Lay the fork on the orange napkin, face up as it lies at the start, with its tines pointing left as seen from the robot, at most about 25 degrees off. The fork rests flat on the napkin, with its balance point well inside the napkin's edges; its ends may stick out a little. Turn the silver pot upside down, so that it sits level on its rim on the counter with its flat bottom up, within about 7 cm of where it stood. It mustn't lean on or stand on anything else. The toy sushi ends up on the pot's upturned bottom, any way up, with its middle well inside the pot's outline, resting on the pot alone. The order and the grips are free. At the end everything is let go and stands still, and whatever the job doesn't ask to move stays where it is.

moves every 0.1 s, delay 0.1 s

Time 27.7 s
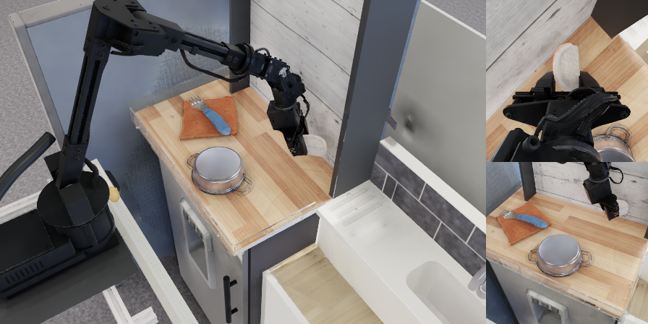C547 R526665416532595492476500403031

R498498501
R498498501
R498498501
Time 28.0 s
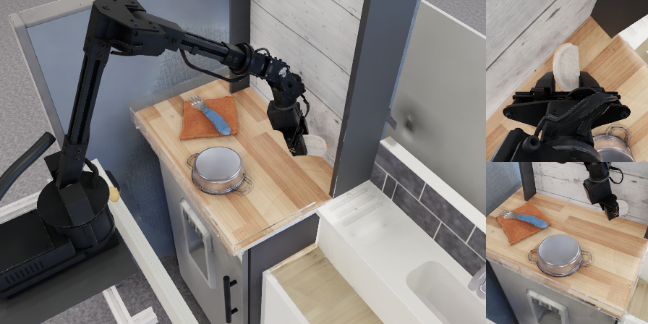C547 R526665416531595492475500403031

R499498500
hold
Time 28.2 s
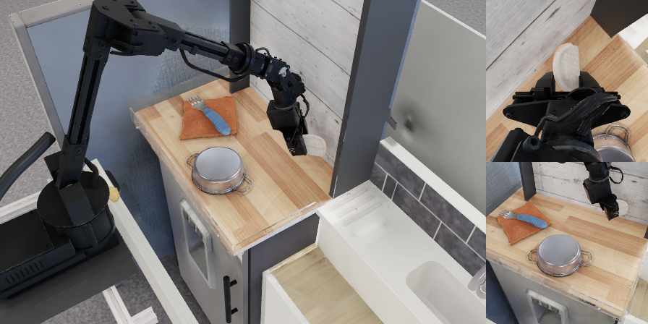C547 R526665416531595492475500403031

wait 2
R493494498
R487489497
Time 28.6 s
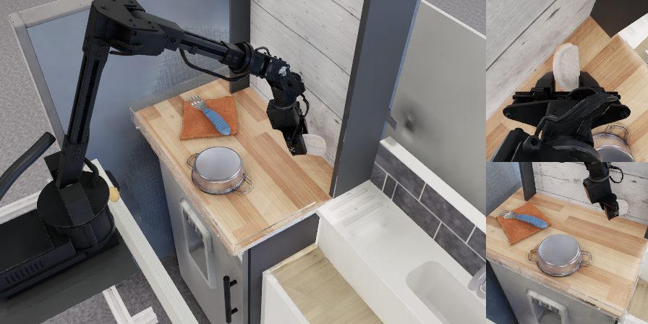C547 R526664416531595492475500403031

R467489493
R449494491
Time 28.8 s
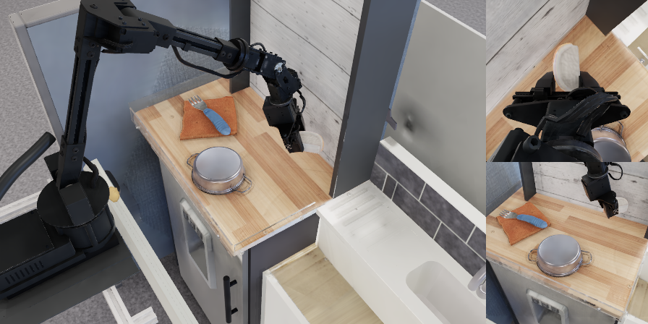C547 R520662413530595491475499403030

R440497491
R439500491
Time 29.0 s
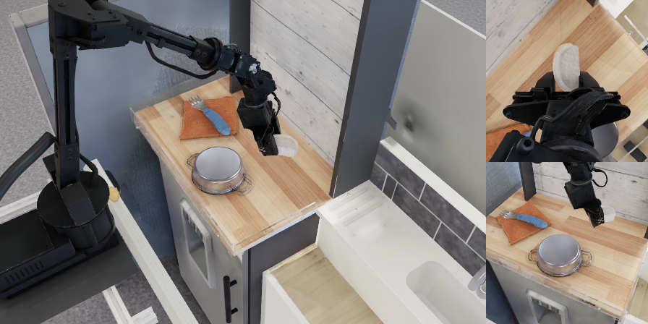C547 R507661411529595491474499403030

R448503493
R458504495501497499490
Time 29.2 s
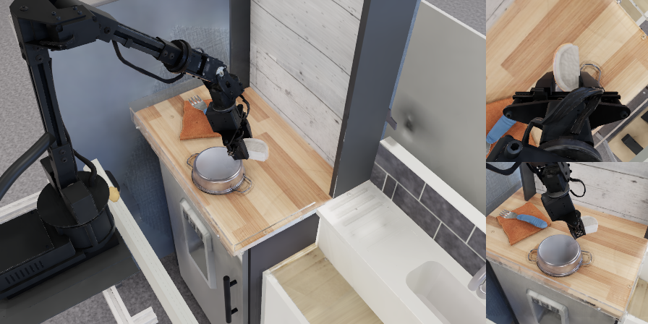C547 R496662409529595491474498403030

R471504497501497499490
R480504499
